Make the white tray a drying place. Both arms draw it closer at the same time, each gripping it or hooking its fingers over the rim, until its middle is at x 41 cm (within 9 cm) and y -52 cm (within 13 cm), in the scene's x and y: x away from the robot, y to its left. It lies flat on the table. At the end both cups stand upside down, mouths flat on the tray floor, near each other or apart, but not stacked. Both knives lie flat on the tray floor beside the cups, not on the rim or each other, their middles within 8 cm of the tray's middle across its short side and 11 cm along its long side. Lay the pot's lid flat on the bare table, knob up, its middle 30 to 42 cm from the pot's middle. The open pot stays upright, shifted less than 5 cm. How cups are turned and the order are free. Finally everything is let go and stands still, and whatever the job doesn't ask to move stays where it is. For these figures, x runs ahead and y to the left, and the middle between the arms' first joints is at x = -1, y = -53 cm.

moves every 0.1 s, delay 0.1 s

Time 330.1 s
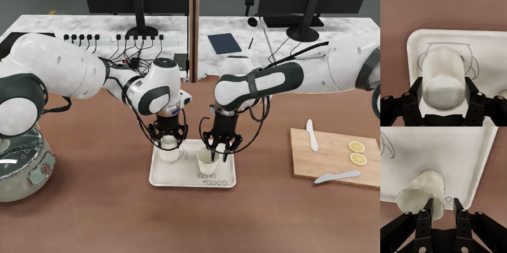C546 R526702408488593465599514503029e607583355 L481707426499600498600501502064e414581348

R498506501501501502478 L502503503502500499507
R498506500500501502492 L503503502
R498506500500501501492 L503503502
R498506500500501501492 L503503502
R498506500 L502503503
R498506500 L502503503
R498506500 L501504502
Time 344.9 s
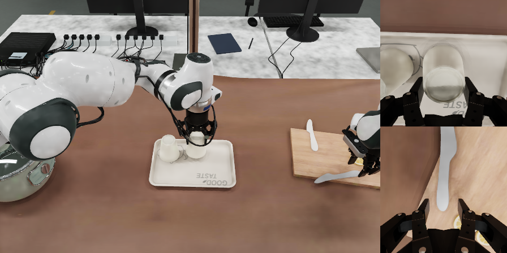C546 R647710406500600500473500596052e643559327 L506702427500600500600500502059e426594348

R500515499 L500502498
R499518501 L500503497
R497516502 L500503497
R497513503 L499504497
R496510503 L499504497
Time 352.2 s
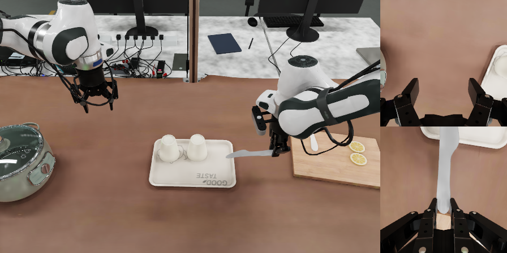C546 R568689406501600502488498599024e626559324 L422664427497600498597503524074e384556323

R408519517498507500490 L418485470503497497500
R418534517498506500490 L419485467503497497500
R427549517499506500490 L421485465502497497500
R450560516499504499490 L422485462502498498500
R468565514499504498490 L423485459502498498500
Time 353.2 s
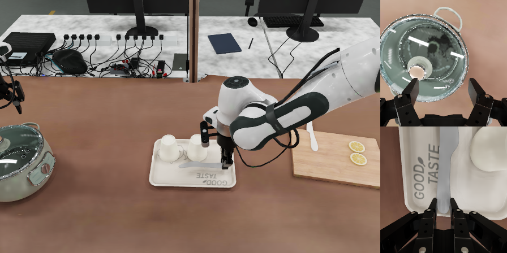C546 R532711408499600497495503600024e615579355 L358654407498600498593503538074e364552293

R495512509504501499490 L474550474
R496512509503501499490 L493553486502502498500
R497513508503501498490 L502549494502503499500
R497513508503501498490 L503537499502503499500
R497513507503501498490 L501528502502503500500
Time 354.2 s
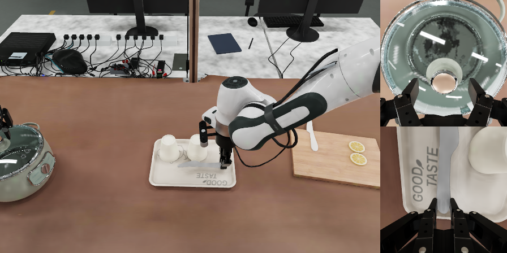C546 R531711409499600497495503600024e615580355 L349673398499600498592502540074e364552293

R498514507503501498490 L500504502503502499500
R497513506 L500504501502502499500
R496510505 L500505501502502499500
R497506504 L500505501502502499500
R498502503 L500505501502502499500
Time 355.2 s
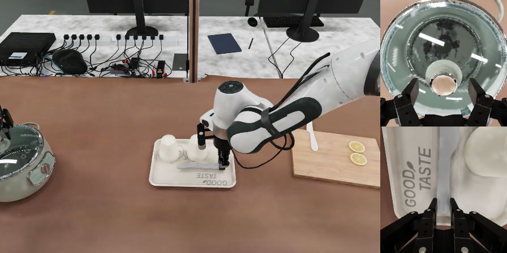C546 R530715411500600499496501600024e613583357 L349673399499600499592501538074e363552293

R502497499
R502497499
R502497499
R502497499
R502497499
R502497499
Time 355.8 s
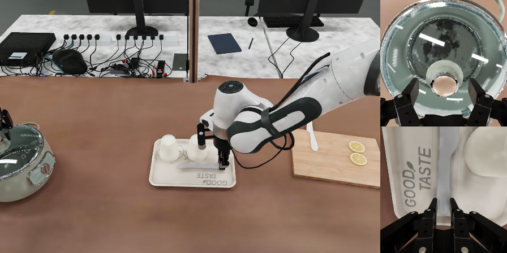C546 R530715411500600499496501600024e613583357 L348674399499600500592501538074e363552293

R502497499
R502497499
R502500499
R502503499
R502505500
R502508500
R501511500
R500513500
R499512499500500500514 L502500500500500499460
R498511498499500500512 L501500500500500499460
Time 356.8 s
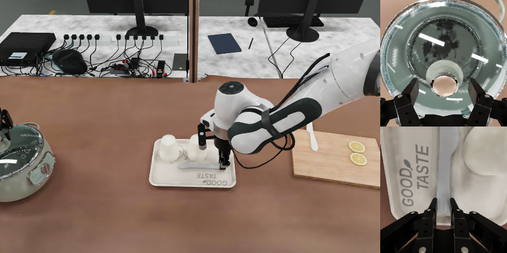C546 R531716412501600500495500600024e613583358 L348674399499600500592501538073e363552293

R498508498499500501512 L501500500500500500460
R498507499499500501505 L500499500500500500460
R498506499 L500500500500500500460
R499506499 L500500500500500500460
R499506499 L500500500500500500460
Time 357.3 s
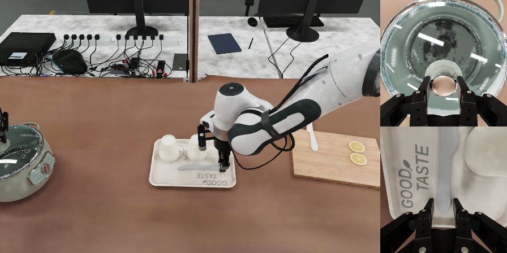C546 R530717412500600500495500600036e612583358 L349674399500600500592500538041e363552293

R499506499
R499506499
R499505499
R499502500
R500487501 L500489500
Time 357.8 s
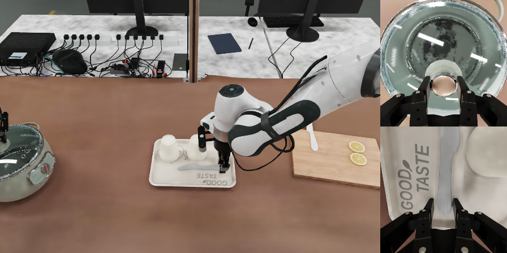C546 R530718411500600500495500600036e612584358 L349674399500600500592500538041e363553293

R502474501 L500478500
R505450501 L504459505
R509427499 L507441511
R525418504499508499514 L519443531
R540418509499515498514 L529454548
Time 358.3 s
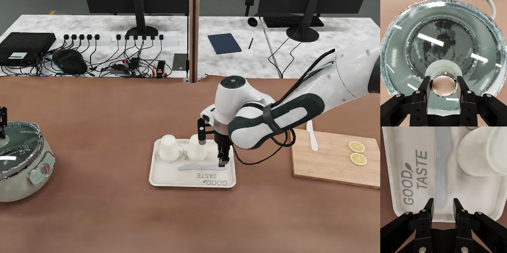C546 R530708414498600501497499600036e615580356 L350667400501600500593500537041e364553292

R555442515499522498513 L537472560
R563467516498527498500 L542488567498499502490
R565487516497531499500 L543498573496498503490
R564497517497533499500 L542502577496498503490
R561497519497533500500 L542502579496498503490
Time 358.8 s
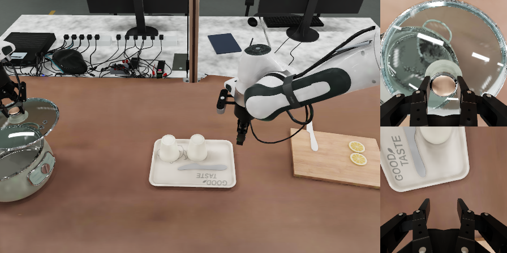C546 R548692425500600502526498597050e622571347 L364658418503600503593496536041e367552302

R558494521498534501500 L542500579497498503490
R556491522499534501500 L542498578497497503490
R555490522499534501500 L543497576497497503490
R554489522499534502500 L543500575497497502490
R553489523500534502500 L544505575497498502490
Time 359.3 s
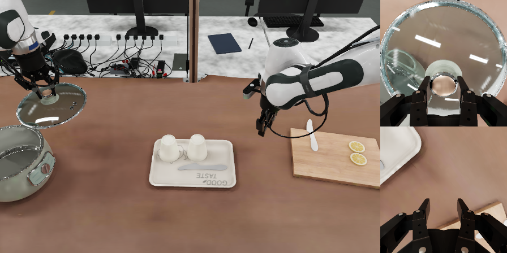C546 R571693437502600500564499577050e628570348 L380660443502600502593497536041e377557327

R553489525500534502500 L541520570497498502490
R552489526500534502500 L539533566497498503490
R551489527499534502500 L533549556497498503490
R550489528499534503500 L529559548497498502490
R549491529499534503500 L522566539498498502490
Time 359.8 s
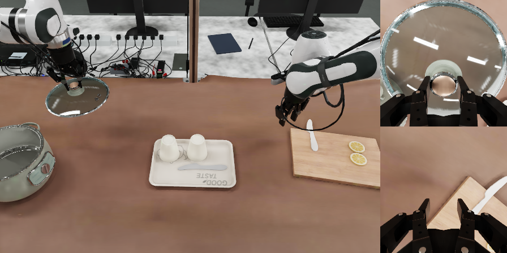C546 R594693448503600501590497543050e632570349 L393670464501600501593498536041e385569348

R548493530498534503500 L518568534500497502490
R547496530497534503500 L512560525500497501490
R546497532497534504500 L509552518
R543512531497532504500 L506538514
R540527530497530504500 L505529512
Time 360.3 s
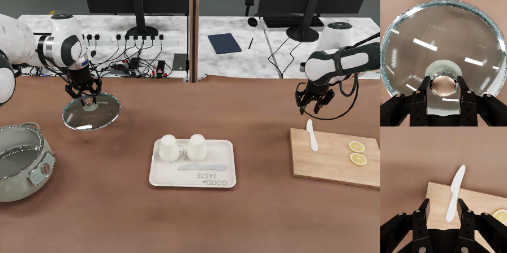C546 R616691460503600502600497502050e636573353 L398696471500600499593500537041e389582360

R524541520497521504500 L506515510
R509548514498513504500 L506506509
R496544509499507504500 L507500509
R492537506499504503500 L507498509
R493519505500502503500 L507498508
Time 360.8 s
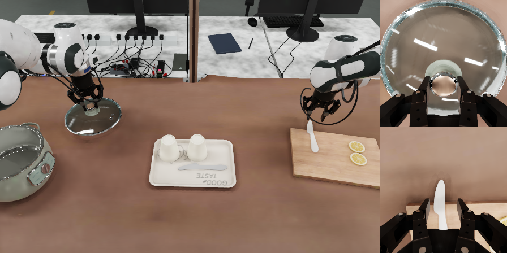C546 R626708465502600500598498481050e639582361 L397701472500600499593500537041e390585363

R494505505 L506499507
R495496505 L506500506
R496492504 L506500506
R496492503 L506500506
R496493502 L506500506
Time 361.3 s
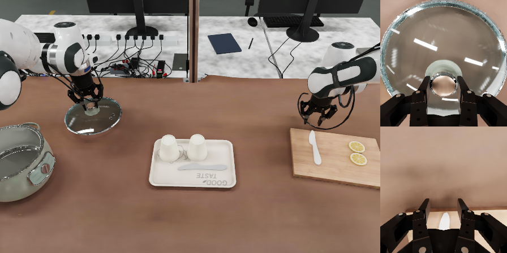C546 R626712466501600500598499481050e639585364 L397701472500600500593500537041e390585363

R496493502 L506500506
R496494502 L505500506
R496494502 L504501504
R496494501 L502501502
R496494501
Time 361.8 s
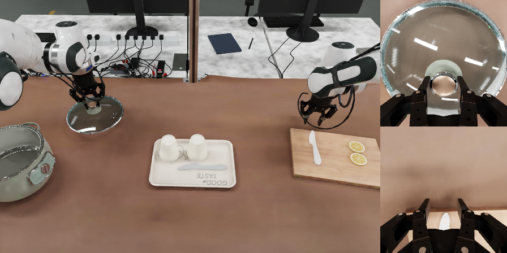C546 R626712466501600500598499481050e639585364 L399701474501600501593499538041e390586364

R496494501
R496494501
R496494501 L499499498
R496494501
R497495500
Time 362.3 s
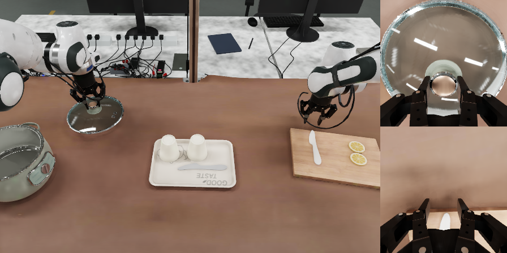C546 R625712466501600501598499480050e639585364 L399701474501600500592499538041e390586364

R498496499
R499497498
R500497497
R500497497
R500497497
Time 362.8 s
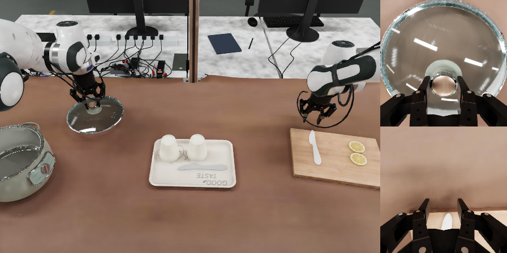C546 R625711467500600501598500480050e639585364 L399701474501600500592500538041e390586364

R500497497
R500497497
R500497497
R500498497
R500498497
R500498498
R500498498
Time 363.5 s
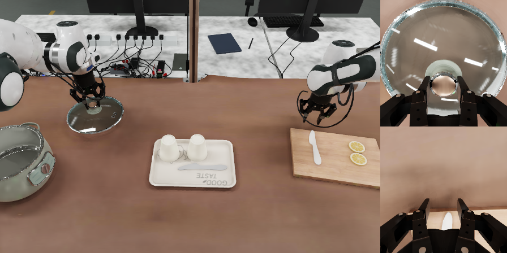C546 R625711467500600500598500479050e638585364 L399701474501600500592500538041e390586364

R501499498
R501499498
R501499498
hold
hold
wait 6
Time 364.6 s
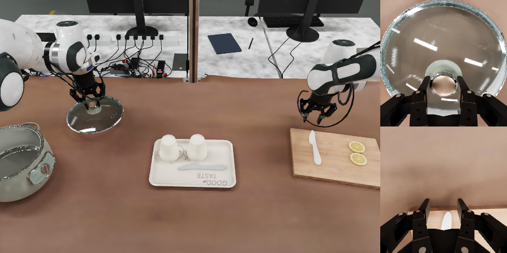C546 R625711466500600500598500480050e638584363 L399701474500600500592500538041e390586364

R499498489
R498496479
R496493462500499500500
R494490449
R493490440
R492491435502498500500
R492495433
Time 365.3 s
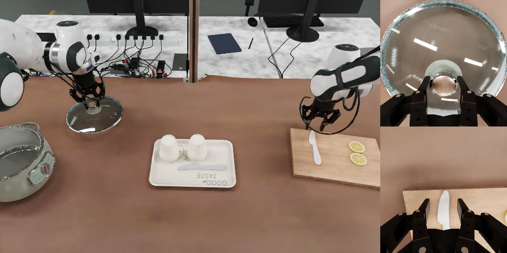C546 R624709453500600498598499481050e638577356 L399701474500600500592500538041e390586364

R491497433
R491501435
R491503437
R492504448
R492504458
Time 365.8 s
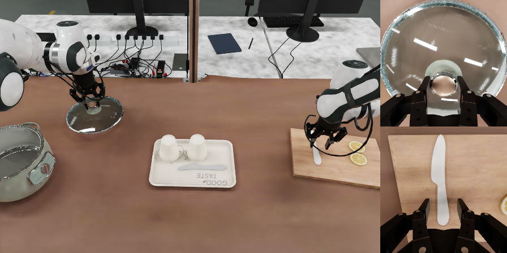C546 R622710429500600497599499483050e636566344 L399701474500600500592500538041e390586364

R493501475
R494499488
R494497498503501501500
R494497502503501501500
R494497503
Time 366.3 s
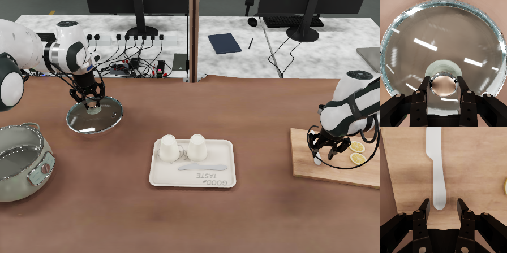C546 R622711420501600497599499483050e636563338 L399701474500600500592500538041e390586364

R494498503
R494498503
R494498503
R494498503
R494498503
R495498501
R497498500
hold
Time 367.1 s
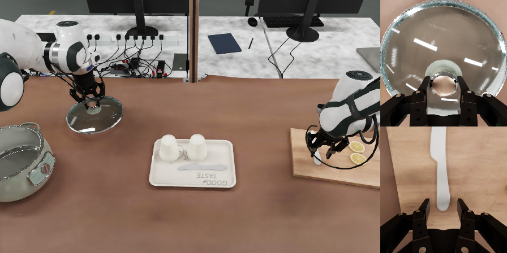C546 R620711421500600499599500484050e636563338 L399701474500600500592500538041e390586364

hold
hold
hold
hold
hold
hold
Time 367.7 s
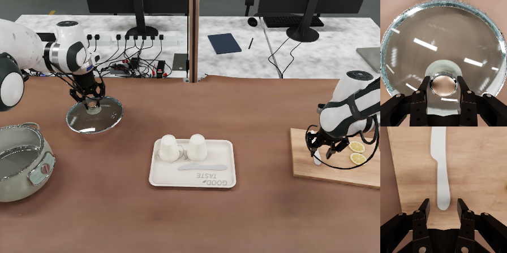C546 R620710421500600500599500483050e636563338 L399701474500600500592500538041e390586364

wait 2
R501506501 L500503500
R501512501 L500505500
R501516501 L500508500
R502519502 L500509500
R502520503 L501510501
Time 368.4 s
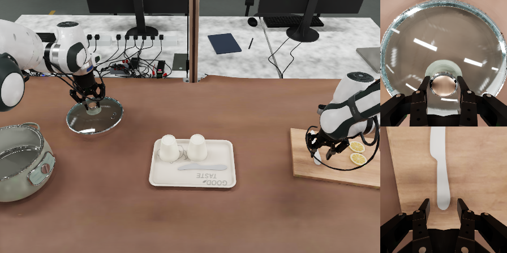C546 R620711420499600500598501482050e636563338 L399702473500600499592500538041e390587364

R502519504 L501510502
R502518505 L501510503
R503517505 L501510504
R504516506 L502509505
R504516506 L502510505
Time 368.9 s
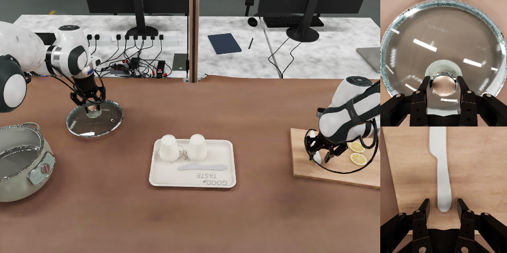C546 R619714420498600500598502482050e636564340 L398705472499600498592501538041e391588365

R504515506 L502510505
R504516506 L503510505
R504514506 L503510505
R504513506 L503510505
R503508506 L503508505
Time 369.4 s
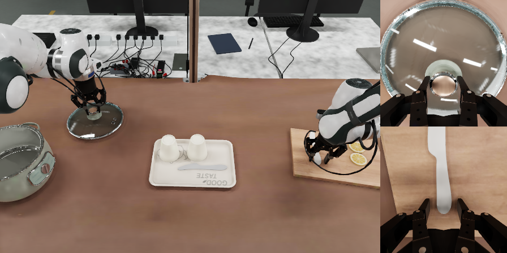C546 R619716420498600500598502481050e636565341 L398708472499600498592502538041e391589366

R503504507499498498500 L503506505
R503503507499498498460 L503505505502500499537
R503503507499498498460 L503505505502500499537
R503504506499498498460 L503505504502500499537
R503505504499498498467 L503505502501500499528
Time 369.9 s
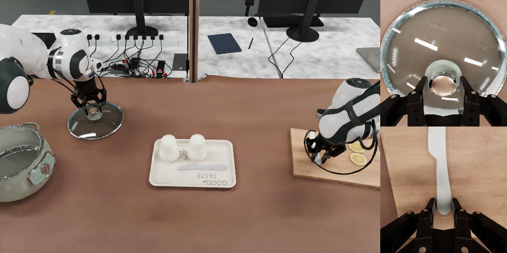C546 R619716420498600501598502481029e636565341 L398708473499600499592501538056e391589366

R503506504499498498475 L503506500501500499516
R503506504499498498475 L502507499
R503506504499498498475 L502507499
R503506504499498498490 L502507499
R503506504499498498490 L502507499
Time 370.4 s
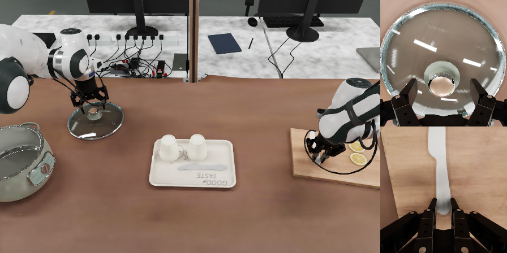C546 R619716420498600501598502482025e636565341 L398708474499600500593501538078e391589366

R503506504 L502507499
R502505504 L502507499
R501505503 L502507499
R500505501 L502507498
R500496500 L502496498
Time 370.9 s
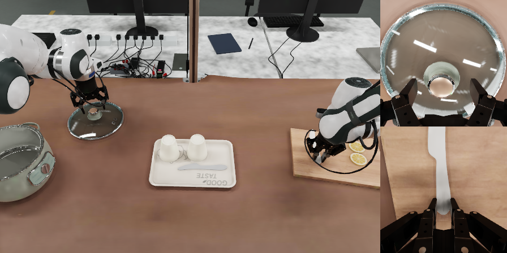C546 R620716421499600501599501483025e636565341 L399708474499600500593501538078e391589366

R500486500 L501483498
R500474500 L501461498
R499462500 L501442497
R499456498 L500429493
R497455495 L498423491
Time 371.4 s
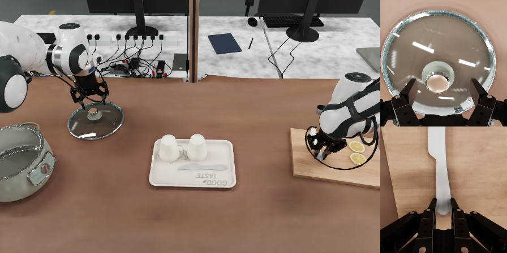C546 R621712423501600500599499483025e636564340 L400701476500600502593499538078e391587364

R496466493 L495435490
R495478492 L495450490
R495488492 L495472491
R494494491 L495488492497500501500
R494496491499500503490 L495496493497500501500
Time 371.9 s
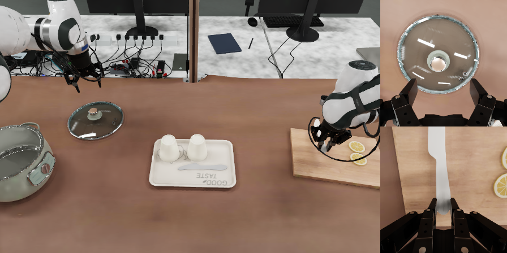C546 R622703423502600501598498483025e635561333 L400680475501600502592498538078e389580359

R494495491499500503490 L496498494
R494495491499500503490 L496497495
R494495492499500503490 L496497495
R494495492499500503490 L496497495
R494495492499500503490 L496497495
R494495492499500503490 L496497495
R494495492499500503490 L496497495
R496495492 L496497497
